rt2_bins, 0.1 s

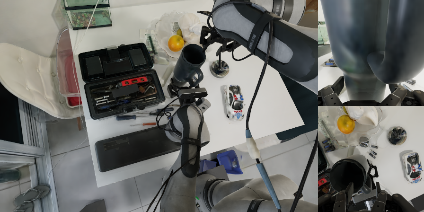R 498 -402 307, 0 0 -100, -50 -86 0, 50. L 525 -361 47, 96 -15 -26, -15 -99 -1, 89. Camera 201 -16 872, 24 -23 -94, -30 -94 15

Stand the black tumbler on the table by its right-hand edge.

0 128 128 128 128 128 128 112 128 128 128 128 128 128 0
